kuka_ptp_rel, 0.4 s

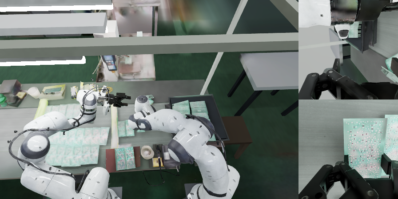R joints 46 30 -10 -112 15 144 21, 498 82 64, 0 9 -100, -7 99 9, 57. L joints 70 57 -74 -117 -23 133 18, 594 149 239, 4 -94 -33, 0 33 -94, 88. Camera -88 40 1250, 57 -3 -82, -4 -100 0

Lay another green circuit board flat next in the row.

R: PTP_REL {A1 2.69, A2 3.31, A3 -1.84, A4 3.01, A5 -3.63, A6 -2.51, A7 3.98}
R: GRIP(16.5)
